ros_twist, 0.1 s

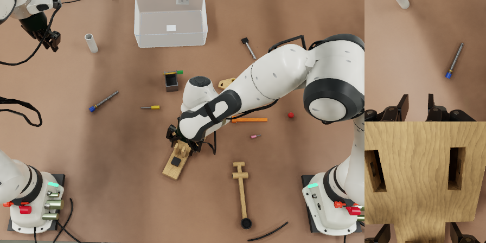R 165 -2 15, -31 15 -94, -43 -90 0, 81. L 426 446 332, 0 0 -100, -42 -91 0, 30. Camera -239 -15 1154, 42 1 -91, 0 -100 -1

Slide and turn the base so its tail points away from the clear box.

right_twist: {linear: {x: 0.000, y: 0.000, z: 0.000}, angular: {x: 0.00, y: 0.00, z: 0.00}}
right_gripper: {position: 0.082}
left_twist: {linear: {x: 0.000, y: 0.000, z: 0.000}, angular: {x: 0.00, y: 0.00, z: 0.00}}
left_gripper: {position: 0.030}
